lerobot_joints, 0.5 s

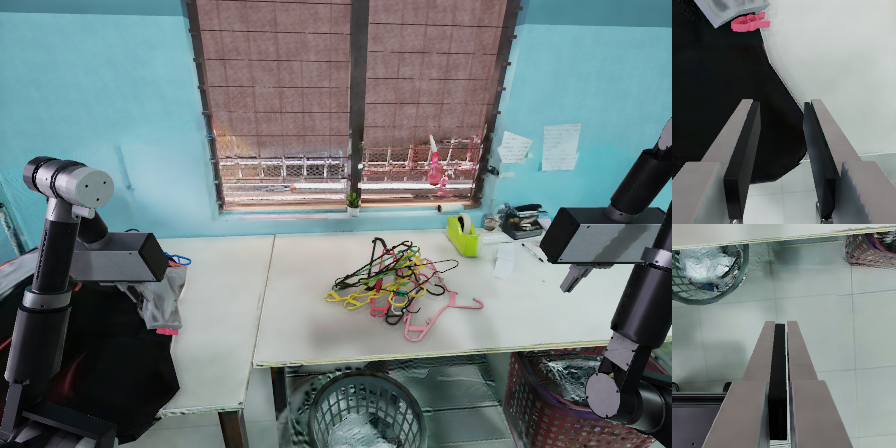R joints 166 -85 -77 -88 -17 147 -26, 615 -422 282, 26 0 -96, 1 -100 0, 0. L joints -141 -92 104 -107 -8 136 -19, 650 384 226, 35 0 -94, 1 -100 0, 18. Torso joints 354. Base. Head 0 24. Camera 133 2 621, 91 0 -41, 0 -100 1
{"right_j1.pos": 165.8, "right_j2.pos": -84.9, "right_j3.pos": -76.5, "right_j4.pos": -87.7, "right_j5.pos": -16.9, "right_j6.pos": 146.7, "right_j7.pos": -26.0, "right_grip.pos": 0, "left_j1.pos": -140.5, "left_j2.pos": -92.0, "left_j3.pos": 104.4, "left_j4.pos": -107.0, "left_j5.pos": -7.6, "left_j6.pos": 136.3, "left_j7.pos": -19.2, "left_grip.pos": 22, "t1.pos": 354.0, "forward.pos": 0.0, "left.pos": 0.0, "turn_left.pos": 0.0, "pan.pos": 0.0, "tilt.pos": 24.5}

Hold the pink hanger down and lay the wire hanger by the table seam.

{"right_j1.pos": 165.8, "right_j2.pos": -84.9, "right_j3.pos": -76.5, "right_j4.pos": -87.7, "right_j5.pos": -16.9, "right_j6.pos": 146.7, "right_j7.pos": -26.0, "right_grip.pos": 0, "left_j1.pos": -140.5, "left_j2.pos": -92.0, "left_j3.pos": 104.4, "left_j4.pos": -107.0, "left_j5.pos": -7.6, "left_j6.pos": 136.3, "left_j7.pos": -19.2, "left_grip.pos": 22, "t1.pos": 354.0, "forward.pos": 21.6, "left.pos": -10.3, "turn_left.pos": -1.0, "pan.pos": 0.0, "tilt.pos": 24.5}
